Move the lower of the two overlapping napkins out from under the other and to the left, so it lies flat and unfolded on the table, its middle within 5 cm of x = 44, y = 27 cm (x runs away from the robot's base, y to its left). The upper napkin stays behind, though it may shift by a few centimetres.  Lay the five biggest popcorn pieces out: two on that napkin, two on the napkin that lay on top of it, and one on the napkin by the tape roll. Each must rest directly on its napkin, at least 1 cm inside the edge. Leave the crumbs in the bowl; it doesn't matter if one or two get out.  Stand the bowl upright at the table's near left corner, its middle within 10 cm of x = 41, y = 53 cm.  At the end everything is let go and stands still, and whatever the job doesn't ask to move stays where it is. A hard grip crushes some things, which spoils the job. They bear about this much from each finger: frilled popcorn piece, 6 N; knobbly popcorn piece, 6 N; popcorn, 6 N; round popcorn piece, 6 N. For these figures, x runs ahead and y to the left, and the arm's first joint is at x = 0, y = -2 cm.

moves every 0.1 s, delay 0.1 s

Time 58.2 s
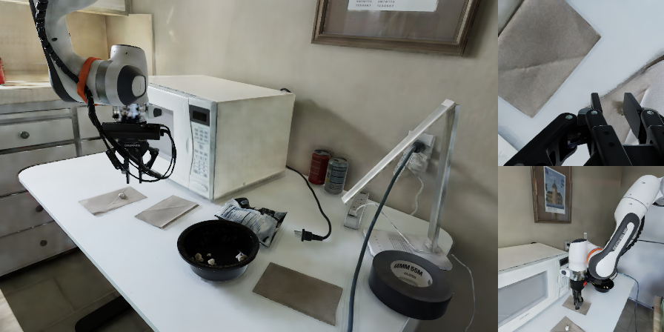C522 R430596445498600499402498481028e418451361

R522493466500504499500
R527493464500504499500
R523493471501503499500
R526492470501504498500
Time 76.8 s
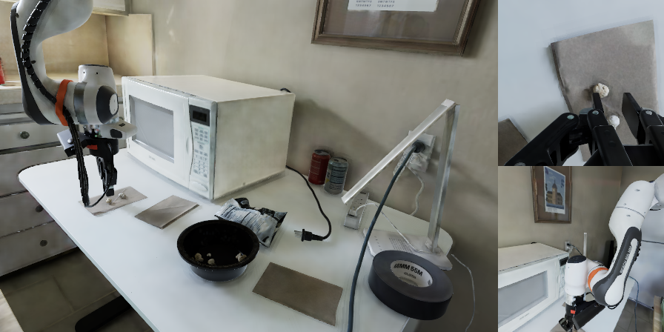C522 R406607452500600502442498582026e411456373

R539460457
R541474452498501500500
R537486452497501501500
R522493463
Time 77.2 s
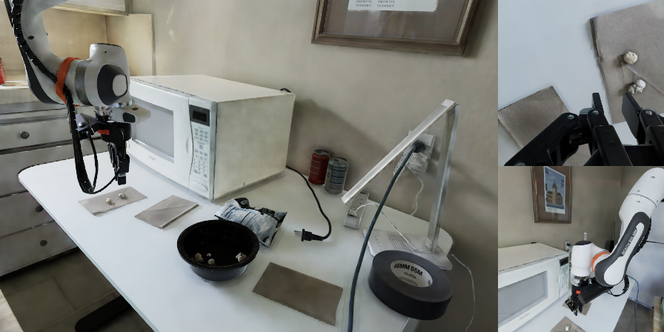C522 R421595443501600502445499583026e411449361

R521495466498501502500
R524495467
R530495464
R524495471
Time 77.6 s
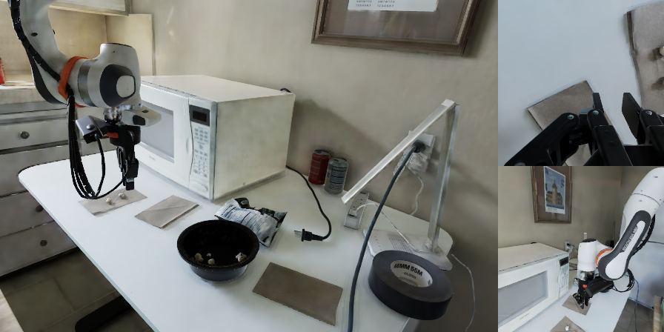C522 R429595436500600500446500584026e411447357

R526495470500501501500
R527495470
R531495467501501501500
R524495473
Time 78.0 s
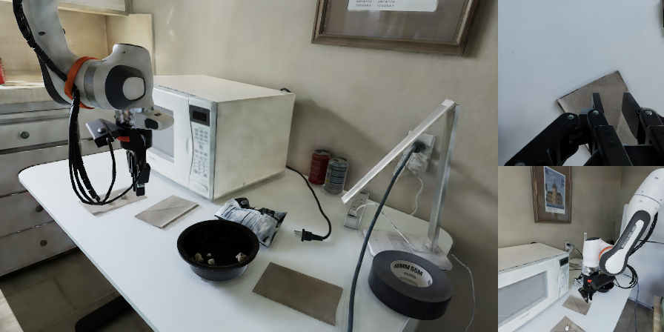C522 R438595429500600499447500585026e412446354

R525495473
R526495472501501501500
R531495468
R523495474
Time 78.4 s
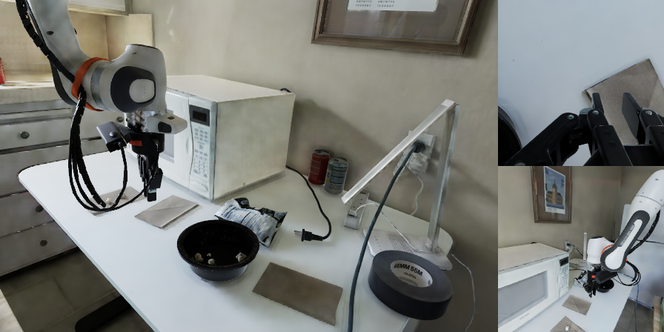C522 R447594422500600499449500586026e413445351

R525495473501501500500
R526495473
R530495470502501501500
R523496475
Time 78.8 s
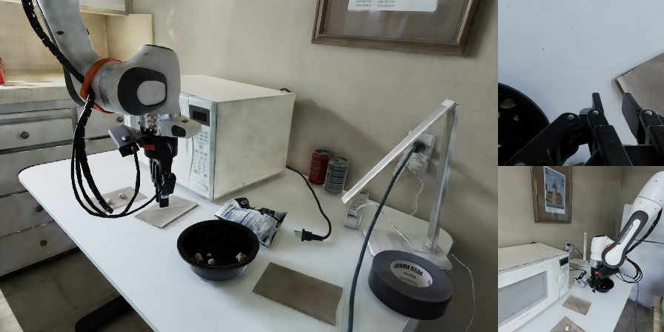C522 R457594415500600499450501587026e414444349

R524496474
R526496473501501501500
R530496470
R522496476
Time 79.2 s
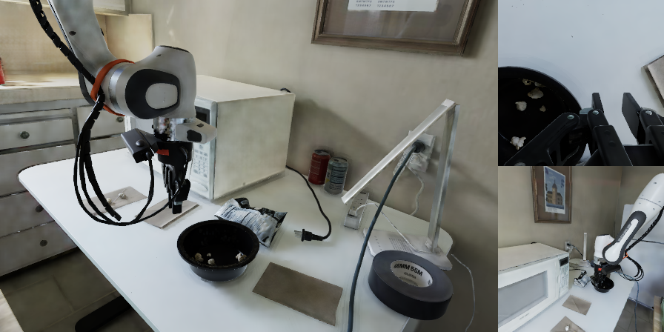C522 R466594408500600499451501587026e416444346

R524496476501501501500
R526495476
R531495475502501501500
R525495480
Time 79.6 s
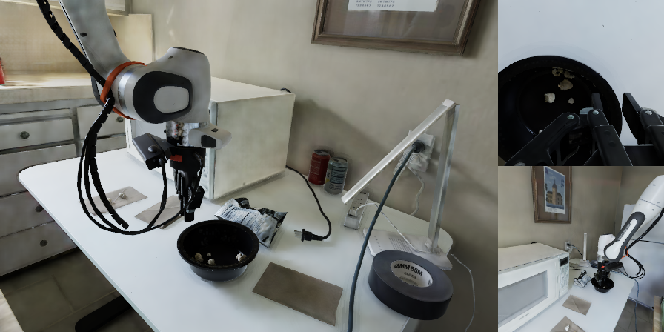C522 R474594400500600499453501588026e417444345

R523496481
R520497484
R518497486501500502500
R517498487
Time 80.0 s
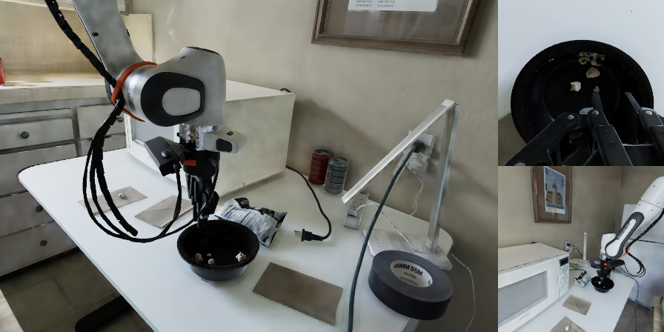C522 R482593395501600500454501589026e419444343

R514499489
R508500493
R506501494
R505502495500500503500
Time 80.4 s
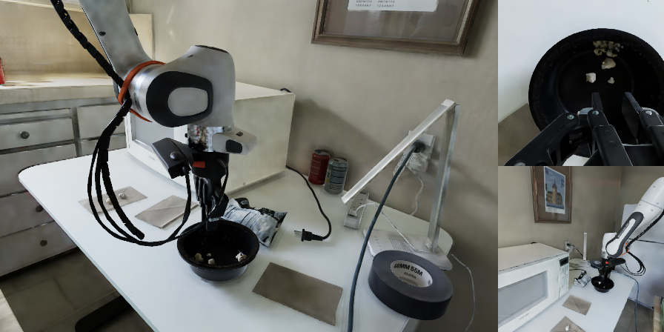C522 R486592392502600500454501589026e420444342

R506502494
R507502493
R508502493
R507502494
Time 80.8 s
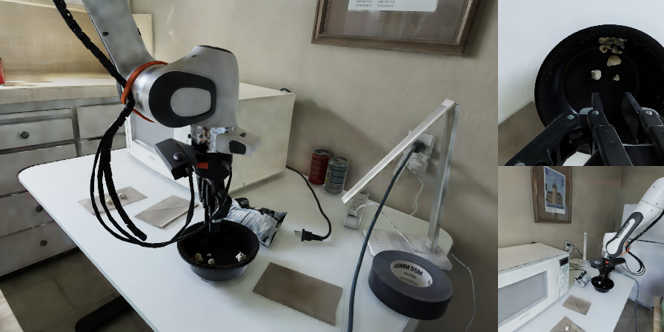C522 R488592391502600500455501589026e420445342

R504502496500500503500
R501502497500500503500
R500502498500499503500
R499502498500499503500
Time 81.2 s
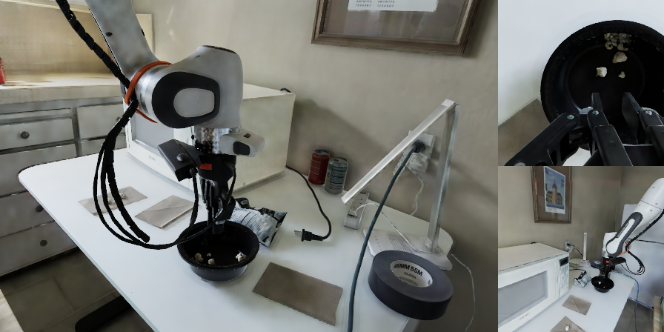C522 R489592390502600500455501589026e421445342

R499502498501499503500
R500502499
hold
hold
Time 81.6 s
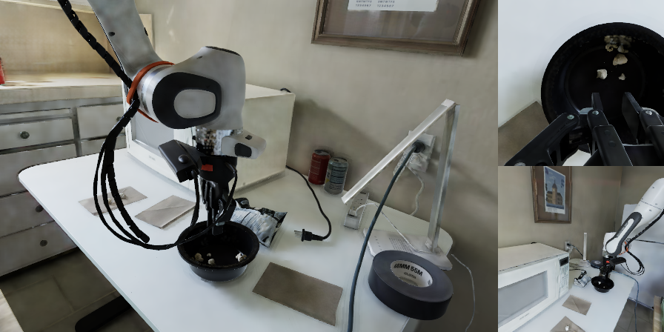C522 R489592389500600501455499589026e421445342

hold
R499500502
R499499501
R499499501
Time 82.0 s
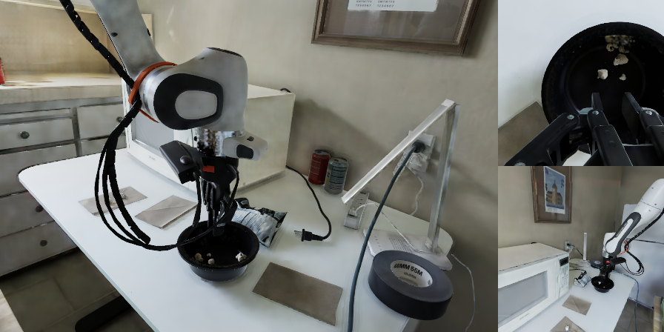C522 R489592389499600501454499589026e422445342

hold
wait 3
R499507500
R498515500
R498527500
